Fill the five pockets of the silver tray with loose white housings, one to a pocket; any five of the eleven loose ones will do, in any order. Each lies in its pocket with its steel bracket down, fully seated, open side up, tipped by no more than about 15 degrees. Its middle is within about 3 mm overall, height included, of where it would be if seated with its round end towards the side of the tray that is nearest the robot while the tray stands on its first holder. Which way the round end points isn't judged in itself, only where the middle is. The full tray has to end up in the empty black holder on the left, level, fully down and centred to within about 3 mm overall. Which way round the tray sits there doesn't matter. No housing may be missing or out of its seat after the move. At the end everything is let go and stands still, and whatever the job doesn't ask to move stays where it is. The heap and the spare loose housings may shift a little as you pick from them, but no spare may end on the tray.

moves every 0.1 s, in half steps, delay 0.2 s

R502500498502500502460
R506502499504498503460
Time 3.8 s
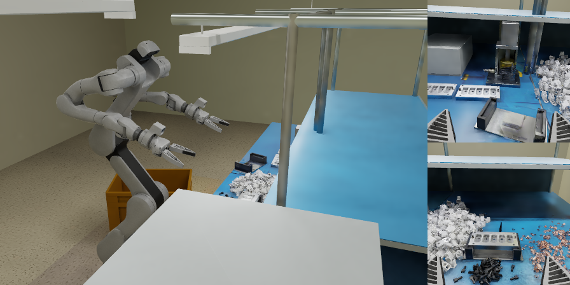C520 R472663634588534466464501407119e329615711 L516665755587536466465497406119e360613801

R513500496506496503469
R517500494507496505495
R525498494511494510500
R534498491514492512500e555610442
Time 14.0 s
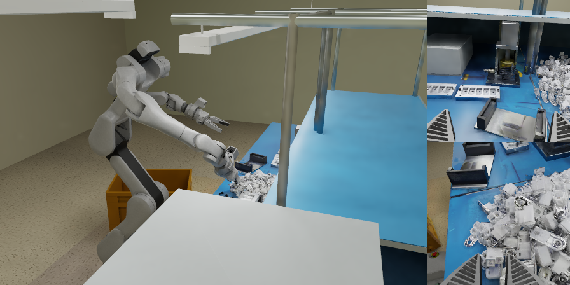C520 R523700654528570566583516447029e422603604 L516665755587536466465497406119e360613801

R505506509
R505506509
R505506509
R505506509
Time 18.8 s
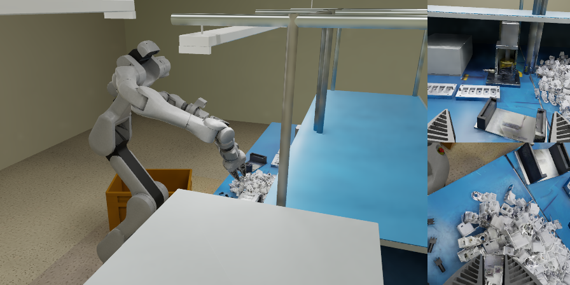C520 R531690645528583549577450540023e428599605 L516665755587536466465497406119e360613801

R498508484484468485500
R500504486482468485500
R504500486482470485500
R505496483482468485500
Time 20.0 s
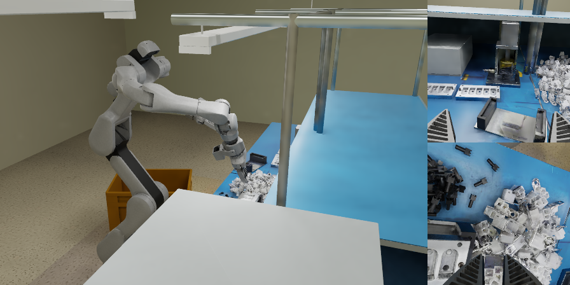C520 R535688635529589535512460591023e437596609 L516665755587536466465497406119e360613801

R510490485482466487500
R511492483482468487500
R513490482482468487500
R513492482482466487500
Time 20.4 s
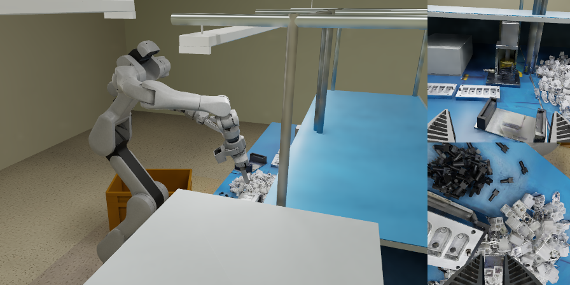C520 R536687632529591531483473595023e437593608 L516665755587536466465497406119e360613801

R513490482482466487500
R510492489489480492500
R510492489491482493500
R508496485487478492500
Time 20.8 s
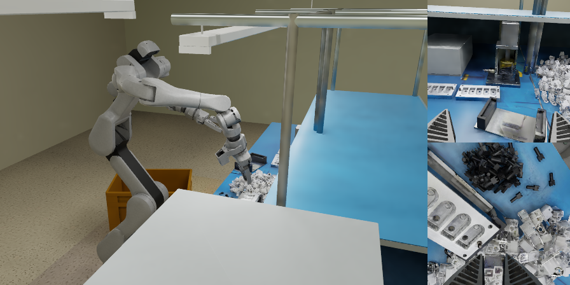C520 R537686629529592527462485591023e436591608 L516665755587536466465497406119e360613801

R510494487487478492500
R510494489489480494500
R508494487489478494500
R510494489487478492500
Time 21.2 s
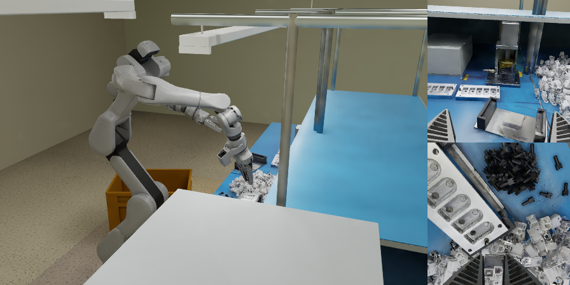C520 R538686627529593524451493587023e436589607 L516665755587536466465497406119e360613801

R509494493491484495500
R505496495496492497500
R505496495
R503498492
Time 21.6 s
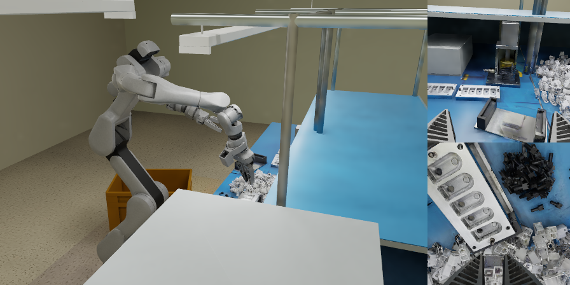C520 R539686626529593522440500580023e436588607 L516665755587536466465497406119e360613801

R503498492
R503498492
R503498494
hold
hold
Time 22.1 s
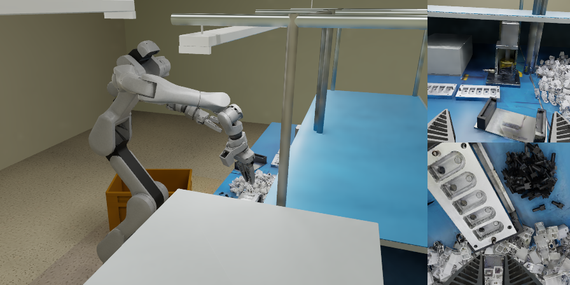C520 R539686626529593522440500580023e436588607 L516665755587536466465497406119e360613801

hold
R503500492492486497500
R504500484485472494500
R505500491485466494500
R505502493485466494500
R505504491485464494500
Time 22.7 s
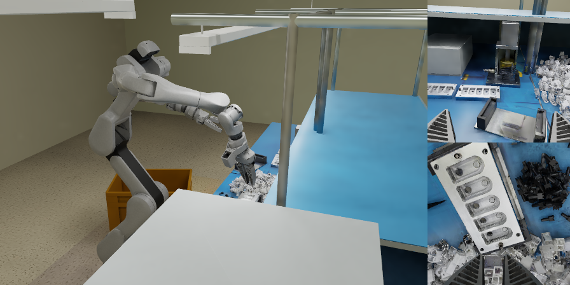C520 R539686622529594518428509569023e435587607 L516665755587536466465497406119e360613801

R505504491484464496500
R508508485486468496500
R511512483488472496500
R506510489492484497500
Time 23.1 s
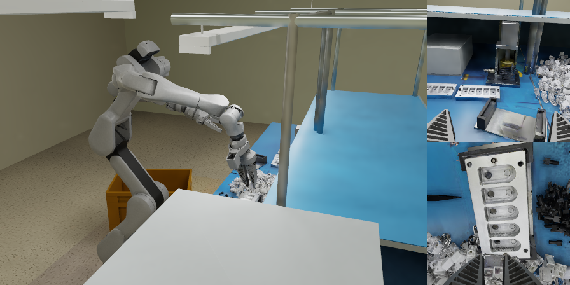C520 R540688619528595514414518548023e435586606 L516665755587536466465497406119e360613801

R499514504498494500500
R497518510
R496520512
R497518510
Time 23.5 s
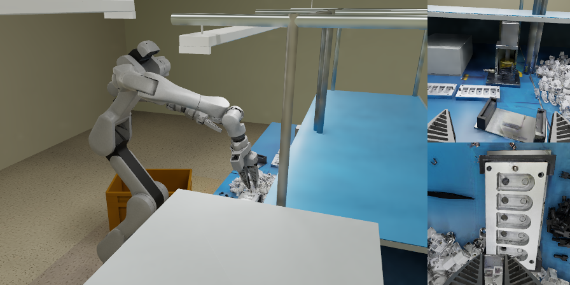C520 R541689618528595513411521541023e435586607 L516665755587536466465497406119e360613801

R496516512
R494516511
R494518511
R494518511e504494501
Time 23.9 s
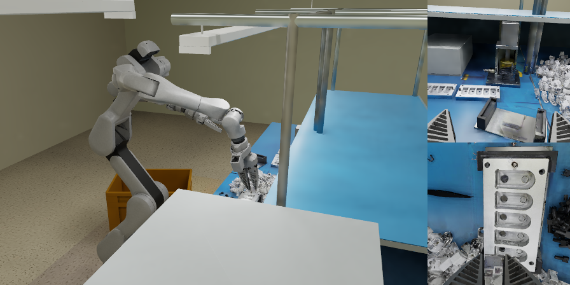C520 R541691619528595513411521540023e436587607 L516665755587536466465497406119e360613801

R495514509e502492500
R507496507
R505496505
R501498504
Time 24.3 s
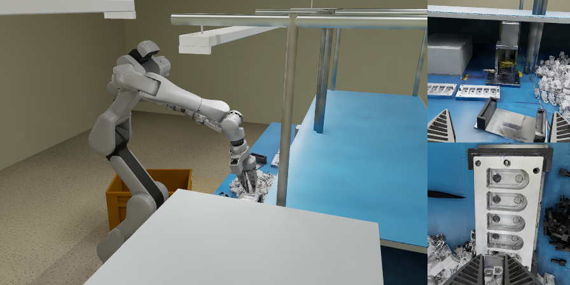C520 R540694619527595513411520540023e436586607 L516665755587536466465497406119e360613801

R501498506
R501498506
R501500504
hold
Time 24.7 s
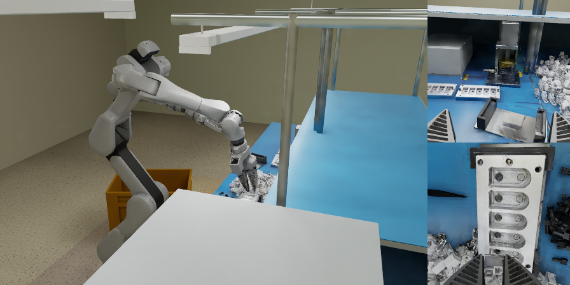C520 R540694620528595513411520540023e436586607 L516665755587536466465497406119e360613801

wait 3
R498504500498500502500
R498506500494502501500
R498508500493502503500
R495508503
